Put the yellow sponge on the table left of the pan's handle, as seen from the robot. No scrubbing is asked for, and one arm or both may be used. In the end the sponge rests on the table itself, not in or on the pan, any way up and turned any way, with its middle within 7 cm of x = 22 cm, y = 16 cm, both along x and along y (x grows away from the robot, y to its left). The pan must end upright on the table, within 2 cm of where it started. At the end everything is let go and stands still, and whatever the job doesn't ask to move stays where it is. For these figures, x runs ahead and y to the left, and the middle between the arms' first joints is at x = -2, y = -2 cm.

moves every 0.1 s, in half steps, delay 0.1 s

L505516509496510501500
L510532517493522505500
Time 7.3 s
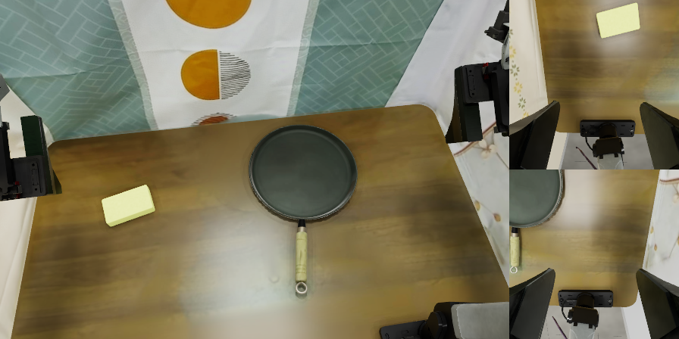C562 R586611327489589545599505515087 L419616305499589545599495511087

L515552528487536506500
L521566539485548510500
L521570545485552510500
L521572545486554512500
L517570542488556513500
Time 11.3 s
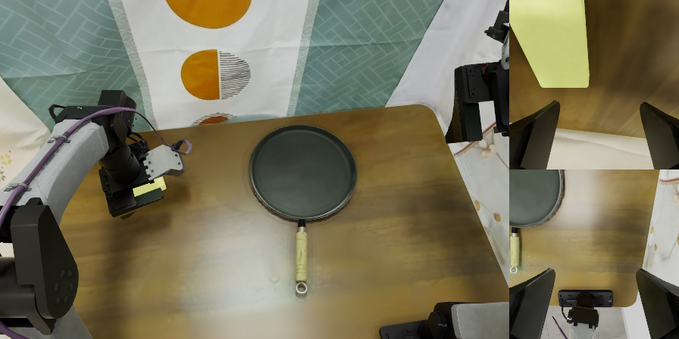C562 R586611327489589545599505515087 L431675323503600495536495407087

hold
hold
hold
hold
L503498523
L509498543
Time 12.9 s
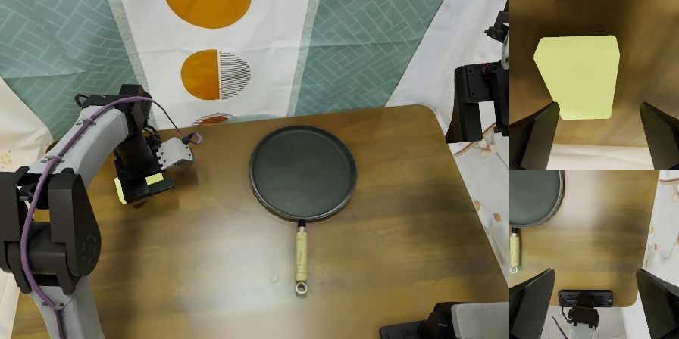C562 R586611327489589545599505515087 L433683332502600490536490407087

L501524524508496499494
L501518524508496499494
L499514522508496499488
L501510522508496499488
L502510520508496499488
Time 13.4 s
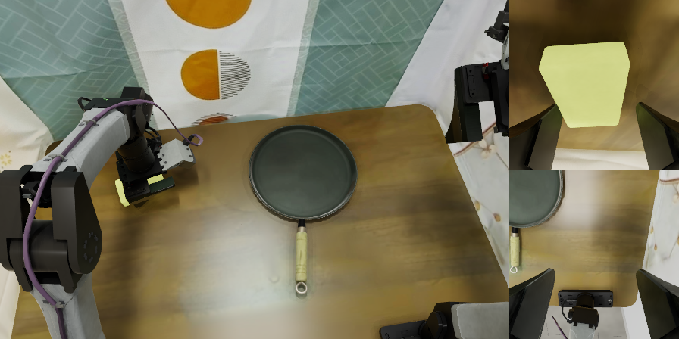C562 R586611327489589545599505515087 L433685333502600491536491407078

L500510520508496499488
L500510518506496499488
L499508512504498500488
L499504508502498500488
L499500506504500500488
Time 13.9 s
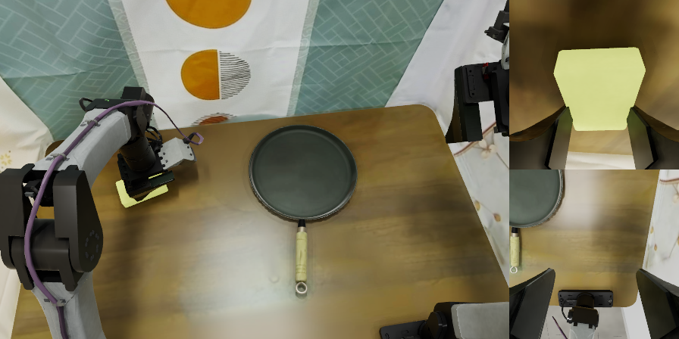C562 R586611327489589545599505515087 L433687335502600493537493407056

L499498506502500500488
L500498504502500500494
L500498500500500500494
L500482500500500500494
L500466498500500500504
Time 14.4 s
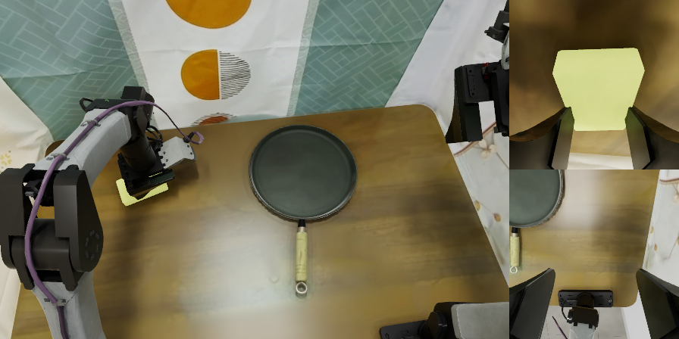C562 R586611327489589545599505515087 L434687335502600494537494407052

L505442491
L510420481
L509428475
L509436477
L506444483
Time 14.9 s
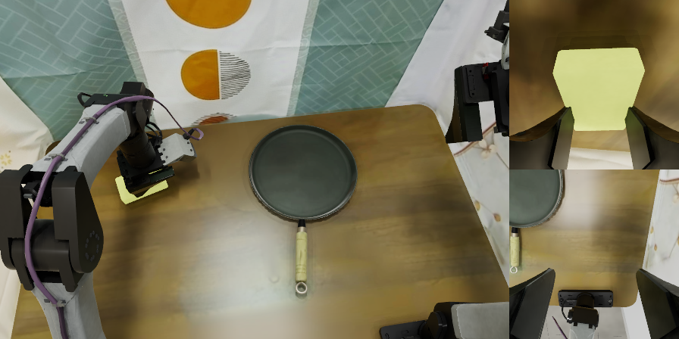C562 R586611327489589545599505515087 L434684335502600494538493408052

L504450486
L503452488
L505452491
L505458493
L503472494
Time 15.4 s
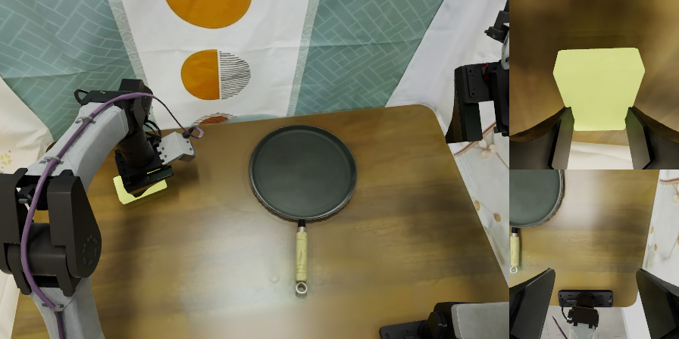C562 R586611327489589545599505515087 L435679334502600494538494408052

L501490494
L499504496
L498506498
L500506502
L500506502
